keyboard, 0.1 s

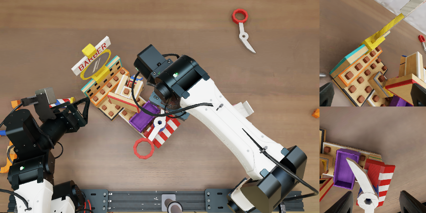R 41 695 220, 3 99 13, 88 3 -48, 50. L -227 726 233, 36 46 81, 82 -57 -3, 79. Camera 896, 1 96 29, 100 -1 0

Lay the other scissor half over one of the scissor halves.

R> d10 r2 w11 i1 q1
